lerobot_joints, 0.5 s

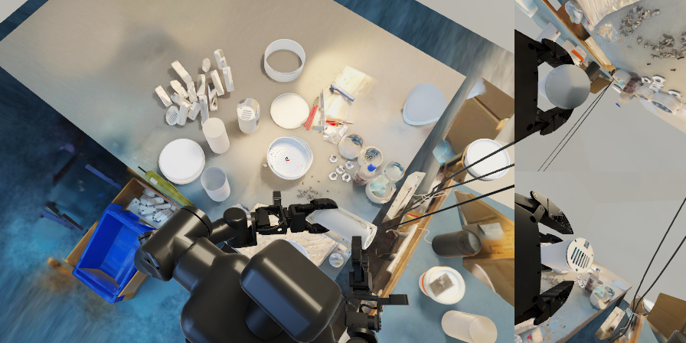R joints 42 -26 2 -125 -76 8 16, 342 -137 231, 85 52 -8, 17 -41 -90, 105. L joints 17 19 -24 -103 132 22 4, 362 -39 184, 67 -74 -8, 50 36 79, 81. Camera 60 57 1280, 23 18 -96, 60 -80 0
{"right_j1.pos": 42.3, "right_j2.pos": -25.5, "right_j3.pos": 2.4, "right_j4.pos": -125.2, "right_j5.pos": -76.4, "right_j6.pos": 8.2, "right_j7.pos": 15.8, "right_grip.pos": 100, "left_j1.pos": 16.8, "left_j2.pos": 19.4, "left_j3.pos": -24.5, "left_j4.pos": -103.3, "left_j5.pos": 132.5, "left_j6.pos": 21.5, "left_j7.pos": 4.1, "left_grip.pos": 77}

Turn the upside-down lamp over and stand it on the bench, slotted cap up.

{"right_j1.pos": 36.2, "right_j2.pos": -24.3, "right_j3.pos": 5.0, "right_j4.pos": -123.0, "right_j5.pos": -76.1, "right_j6.pos": 9.8, "right_j7.pos": 13.2, "right_grip.pos": 62, "left_j1.pos": 16.0, "left_j2.pos": 20.9, "left_j3.pos": -26.1, "left_j4.pos": -103.6, "left_j5.pos": 133.4, "left_j6.pos": 20.3, "left_j7.pos": 3.0, "left_grip.pos": 59}
